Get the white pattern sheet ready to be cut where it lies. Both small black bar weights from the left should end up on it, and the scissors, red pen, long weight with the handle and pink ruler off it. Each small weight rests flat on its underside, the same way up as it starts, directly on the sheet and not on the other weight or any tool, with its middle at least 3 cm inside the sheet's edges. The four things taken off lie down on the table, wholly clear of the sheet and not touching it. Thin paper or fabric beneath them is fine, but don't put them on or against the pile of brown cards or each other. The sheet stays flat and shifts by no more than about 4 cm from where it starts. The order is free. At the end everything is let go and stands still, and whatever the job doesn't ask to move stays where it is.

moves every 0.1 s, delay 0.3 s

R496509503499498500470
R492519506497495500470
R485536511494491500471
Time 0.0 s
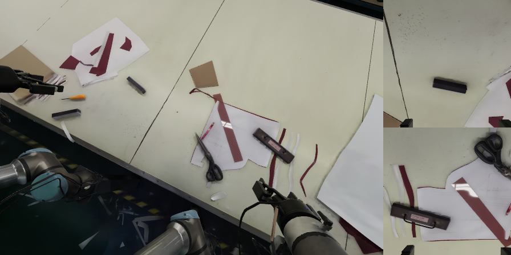C572 R562628245520589542410500543088 L375623333523586545411500545088

R479550516492487500490
R471569521489482500477
R465582526487478500492
R460594529485475500500
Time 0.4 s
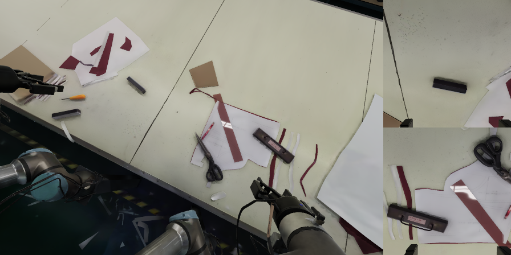C572 R561632246519590541408501540074 L375623333523586545411500545088

R457601531484473501500
R455605532483472501500
R454607532483471501500
R453609532482471500500
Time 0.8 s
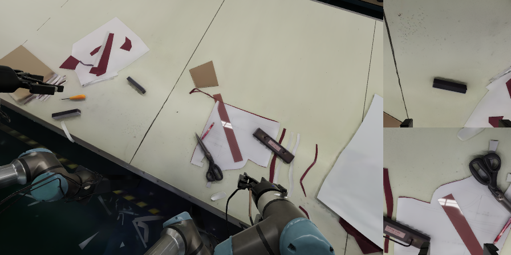C572 R553650252512593534403504523058 L375623333523586545411500545088

R453609532482471500500
R454607531483472500500
R455604530483473500500
R459594527485475500500
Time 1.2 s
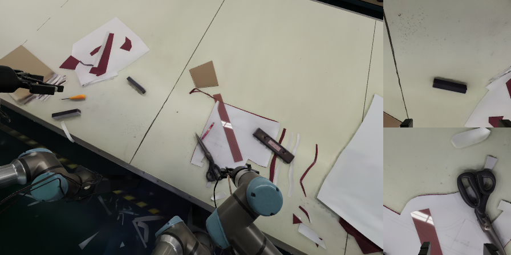C572 R543676260504597522400505499058 L375623333523586545411500545088

R463584524487478500500
R470568519489482500500
R476554515491486500500
R484537510494490500500
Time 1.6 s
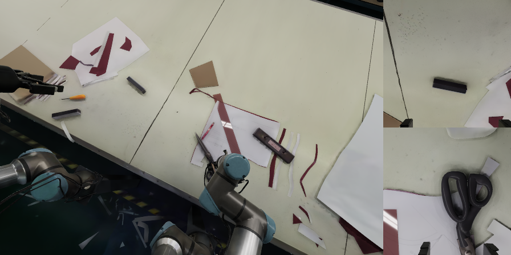C572 R533700268501600509403503476058 L375623333523586545411500545088

R490522507496494500500
R495511504498496500500
R498505502
R499502502
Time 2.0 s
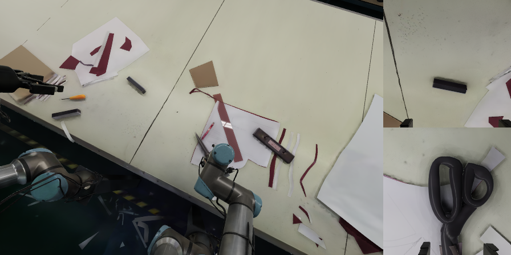C572 R526714272500600501407500464058 L375623333523586545411500545088

hold
hold
hold
hold
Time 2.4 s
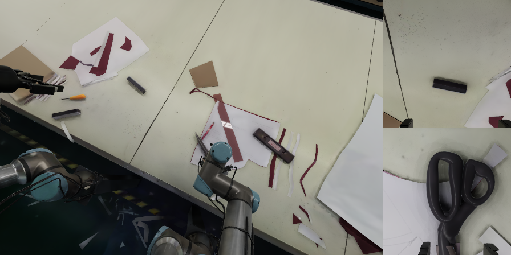C572 R525717273500600500408500462058 L375623333523586545411500545088

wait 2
R502507500
R503514501
R503522503500499500500
R502529503
R501531503
R499530503
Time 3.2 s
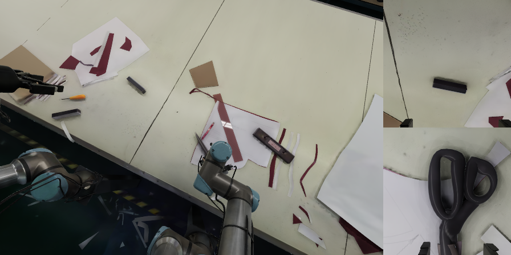C572 R526718274500600500408500461058 L375623333523586545411500545088

R499527502
R498523502
R498517501
R499512500
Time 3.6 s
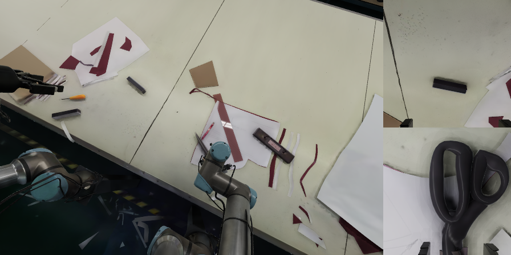C572 R526724275500600500408500461058 L375623333523586545411500545088

R499507499500500500460
R499504499500500500460
R499502498500500500460
R499501498
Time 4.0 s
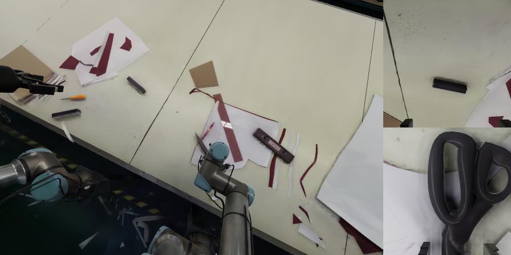C572 R526729275500600500408500460058 L375623333523586545411500545088

R499496498500500500460
R499492498500500500467
R499481499500500500470
R500471500500500500470
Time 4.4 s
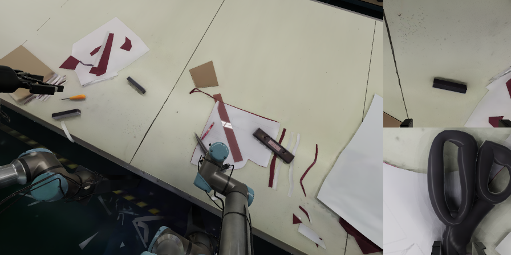C572 R526729275500600500408500460035 L375623333523586545411500545088

R500467501500500500470
R501465502
R501473502
R501481502
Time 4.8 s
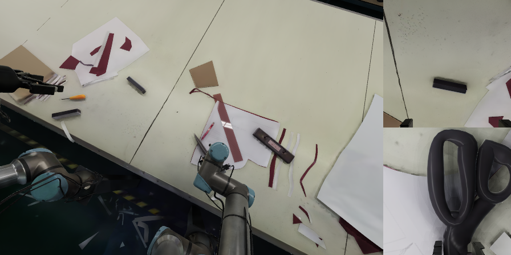C572 R526726274500600500408500460034 L375623333523586545411500545088

R501488502
R501493502
R501496502
R501498501
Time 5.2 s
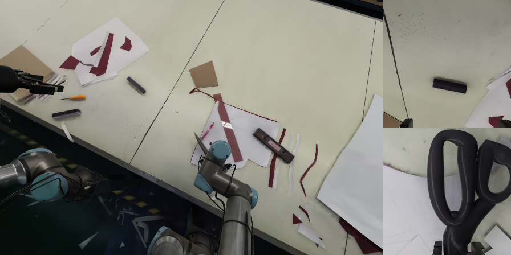C572 R526720274500600499408500460034 L375623333523586545411500545088

hold
hold
hold
hold
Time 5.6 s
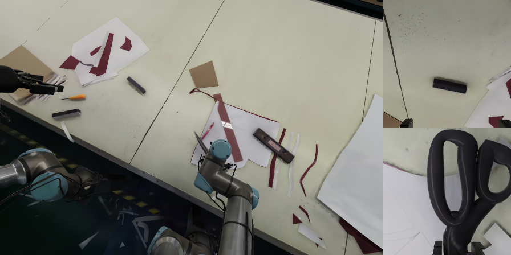C572 R526718275500600500408500460034 L375623333523586545411500545088

hold
R500502499
R499502499
R499502499
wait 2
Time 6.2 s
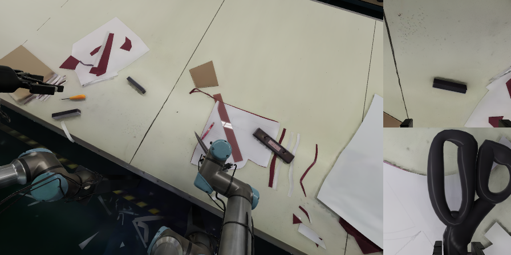C572 R526718275500600500408500460034 L375623333523586545411500545088

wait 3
R493499504500501500490
R486499507500503500490
R474499513500505500490
R465499519500507500490
R452499526500510500490
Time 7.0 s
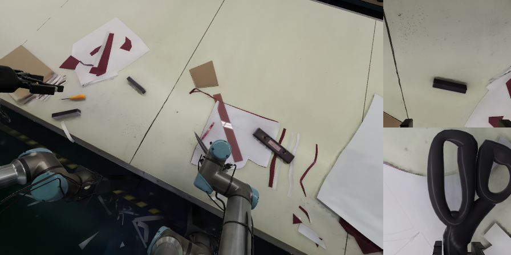C572 R525719275500600500408500461034 L375623333523586545411500545088

R441499531500512500490
R429499538501513500490
R419500542501514500490
R415502544501515500490
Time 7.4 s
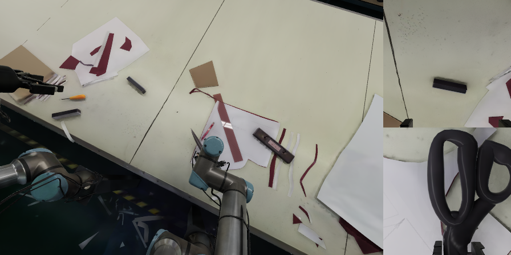C572 R517718279500600499406500466034 L375623333523586545411500545088

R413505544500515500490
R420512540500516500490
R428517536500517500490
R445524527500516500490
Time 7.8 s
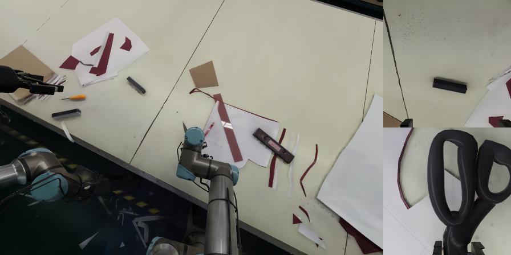C572 R500719289500600500403500477034 L375623333523586545411500545088

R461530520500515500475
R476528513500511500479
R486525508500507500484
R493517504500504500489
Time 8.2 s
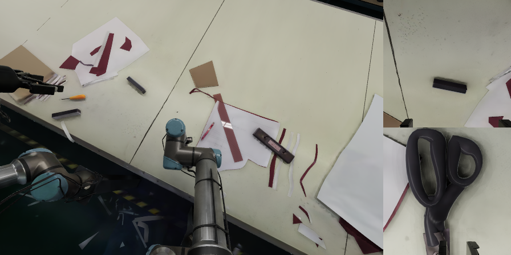C572 R482722297500600500400500491022 L375623333523586545411500545088

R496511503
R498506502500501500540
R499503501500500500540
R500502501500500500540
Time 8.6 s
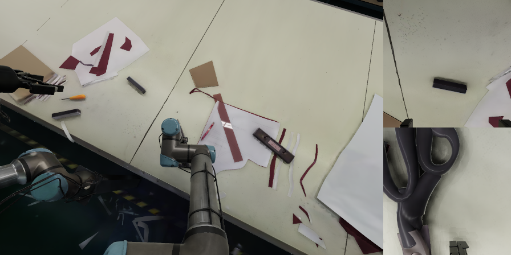C572 R478729300500600500400500498003 L375623333523586545411500545088

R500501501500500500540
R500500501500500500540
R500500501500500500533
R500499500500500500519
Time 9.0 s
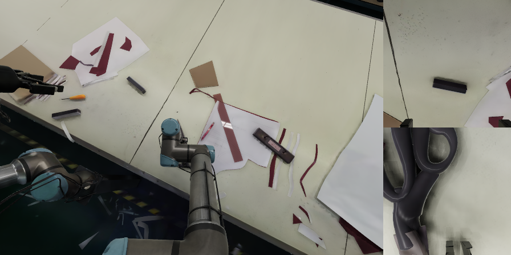C572 R478730300500600500400500498018 L375623333523586545411500545088

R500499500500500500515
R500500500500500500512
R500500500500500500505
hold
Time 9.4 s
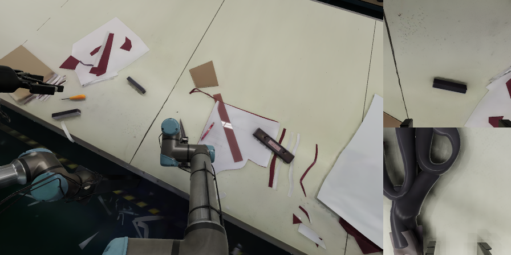C572 R478730300500600500400500498050 L375623333523586545411500545088

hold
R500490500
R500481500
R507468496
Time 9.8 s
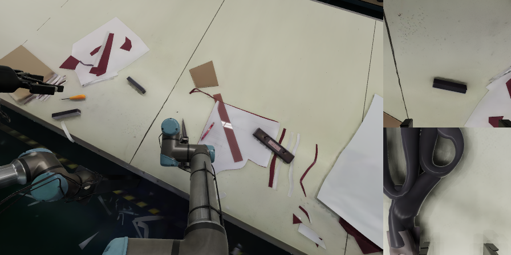C572 R478730300500600500400500498058 L375623333523586545411500545088

R514457492501499500500
R527461485
R538468480
R539480478
R537489478
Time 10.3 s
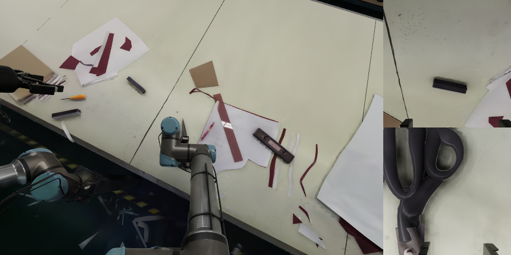C572 R479723299500600500400500498058 L375623333523586545411500545088

R526495484
R517498489
R509500494
R505500497
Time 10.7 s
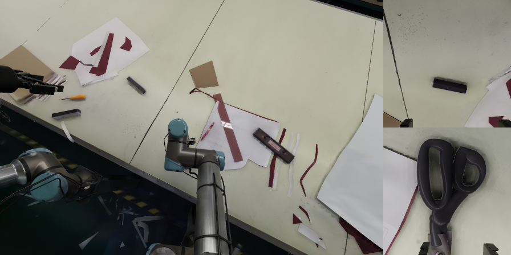C572 R487717295500600500400500498058 L375623333523586545411500545088

R503500498
hold
hold
hold
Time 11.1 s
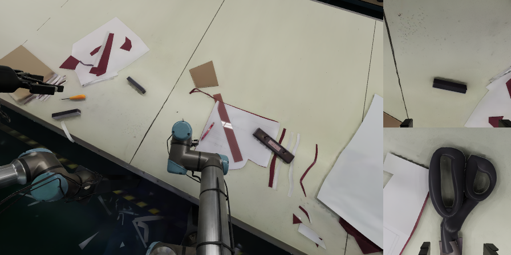C572 R490717293500600500400500497058 L375623333523586545411500545088

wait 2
R499508501500498500500
R499516501500497500500
R499524501499496500500
R498530501499495500500
R498531501499496500500
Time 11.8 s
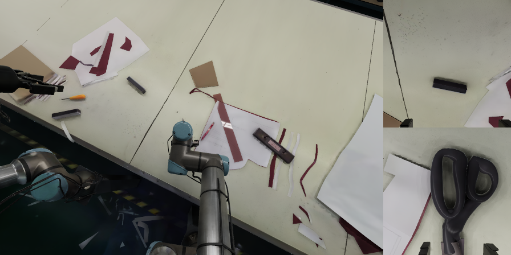C572 R491717293500600500400500497058 L375623333523586545411500545088

R499531501500497500500
R499528501
R499525500
R499518500
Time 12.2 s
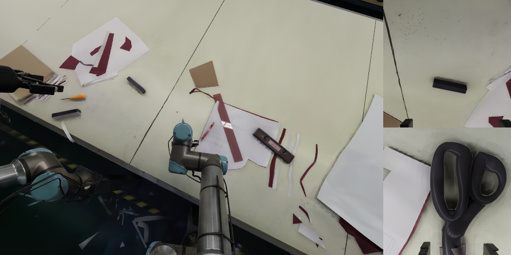C572 R491723293500600500400500494058 L375623333523586545411500545088

R499512500
R499507500499500500460
R499504499499500500460
R499502499499500500460
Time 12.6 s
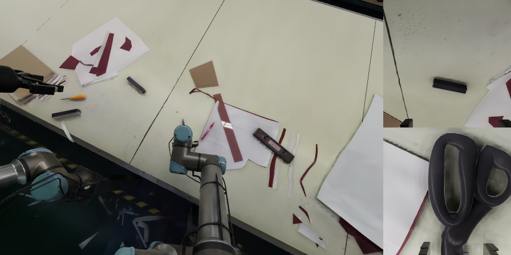C572 R491729293500600500400500493058 L375623333523586545411500545088

hold
R500495500500500500460
R500490501500500500467
R501481501501500500470
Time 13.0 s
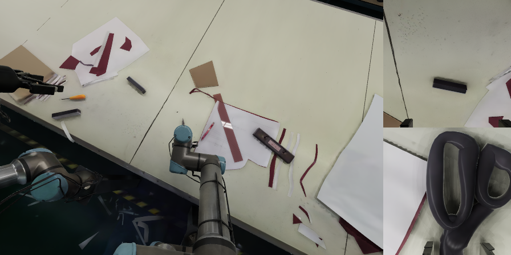C572 R490731293500600500400500493044 L375623333523586545411500545088

R501472502501500500470
R501469502501500500470
R501468501
R501475501
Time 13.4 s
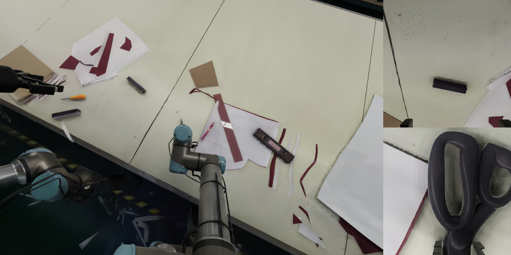C572 R490729293500600499400500493033 L375623333523586545411500545088

R501482501
R501489501
R501493501
R501496501
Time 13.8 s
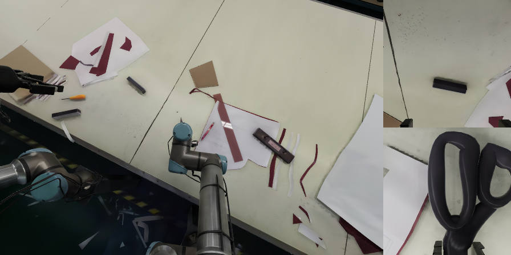C572 R490723293500600499400500493033 L375623333523586545411500545088

R501498501
hold
hold
hold
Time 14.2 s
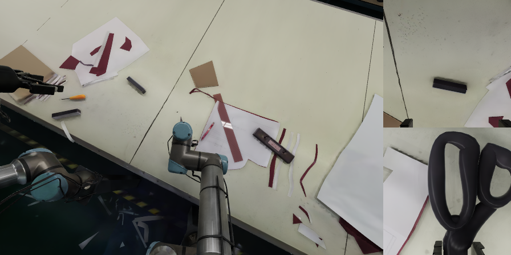C572 R490720293500600500400500493033 L375623333523586545411500545088

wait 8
R492500503
R484500507
R471504514500502500490
R461506521500503500490
R461515521500505500490
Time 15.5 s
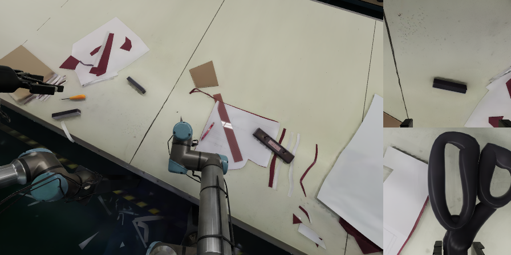C572 R490721293500600500400500493033 L375623333523586545411500545088

R465523519500505500490
R475525514500504500490
R484525509
R491518506
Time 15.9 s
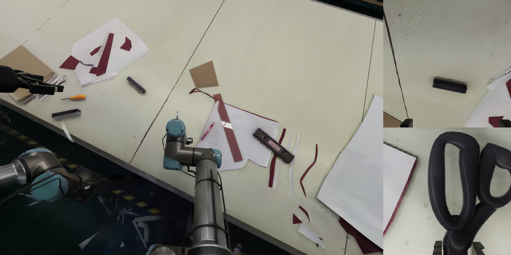C572 R483723297500600499400500495033 L375623333523586545411500545088

R495512504
R498506503501501500525
R499503502501500500525
R499501501501500500525
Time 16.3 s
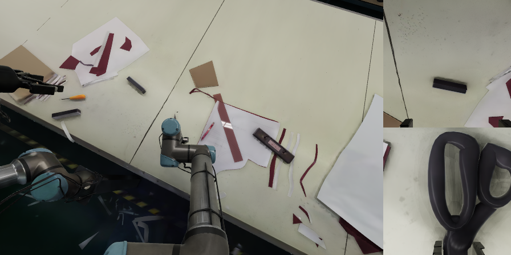C572 R478729299500600499400500498033 L375623333523586545411500545088

R499501500500500500525
R499500500500500500525
R500500500500500500510
hold
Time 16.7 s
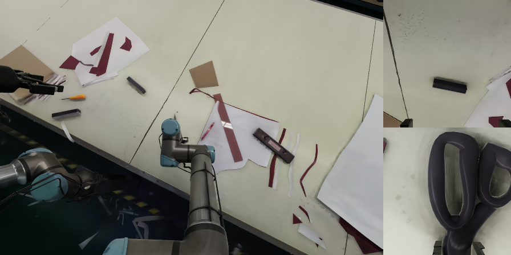C572 R478730300500600500400500498041 L375623333523586545411500545088

hold
R500490500
R500481500500501500500
R510469504500509500480
R519458509500518500480
R541460519500524500480
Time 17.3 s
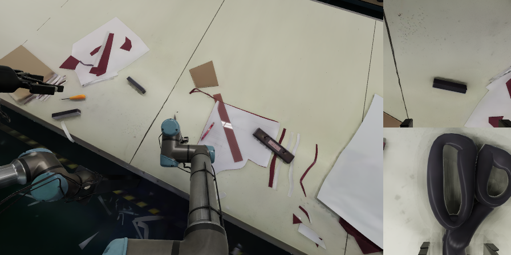C572 R477729300500600500400500498058 L375623333523586545411500545088

R560463527500528500490
R578473535500528500487
R590481539501527500500
R594489541501525500500
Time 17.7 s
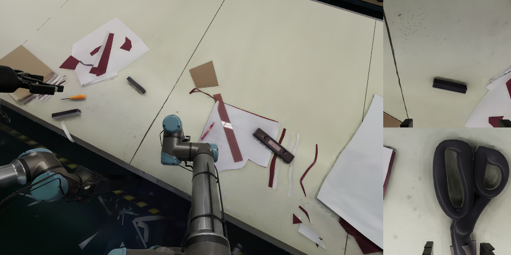C572 R482722301500600499400500510045 L375623333523586545411500545088

R595496540500523500500
R586502537500522500500
R577507533500522500500
R560511525500519500500
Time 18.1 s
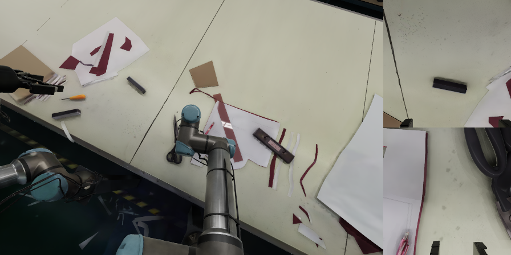C572 R501716310500600500405500532038 L375623333523586545411500545088

R545515518500516500500
R529512512500511500500
R518509507500507500500
R510505504500504500500
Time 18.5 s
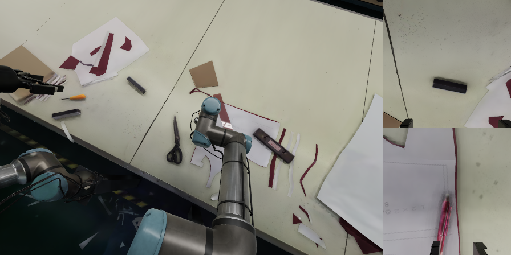C572 R520718318500600500412500548038 L375623333523586545411500545088

R506502503
R503500502
R502499501
hold
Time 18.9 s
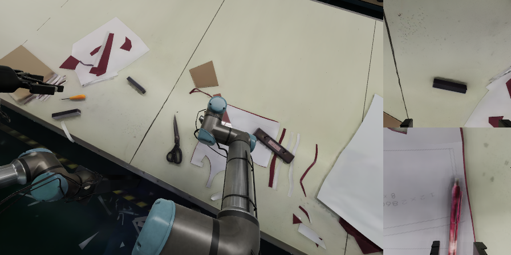C572 R525720320500600499416500554038 L375623333523586545411500545088

hold
hold
hold
R499507499
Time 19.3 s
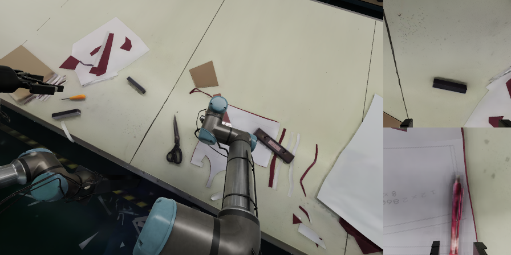C572 R526721320500600500417500555038 L375623333523586545411500545088

R499514499500501500500
R498520498500502500500
R497527496500503500500
R497526496
R497524496
R497518497
R498512497
